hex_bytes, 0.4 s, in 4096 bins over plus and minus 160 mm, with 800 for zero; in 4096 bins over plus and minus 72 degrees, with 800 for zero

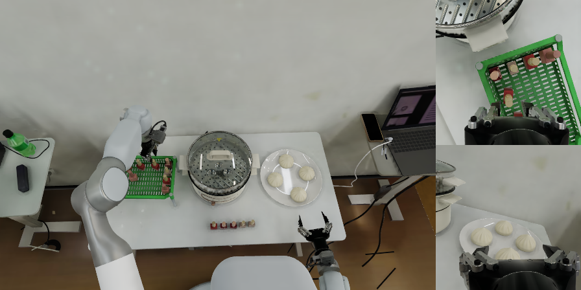R 409 1174 326, -1 32 95, 96 -25 10, 90. L -274 1116 557, 0 100 0, -36 -1 -93, 38. Camera 1348, 1 87 49, 100 -1 0

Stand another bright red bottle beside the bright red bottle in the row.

8008008008008008000007C07E37F87FF7FE81092D
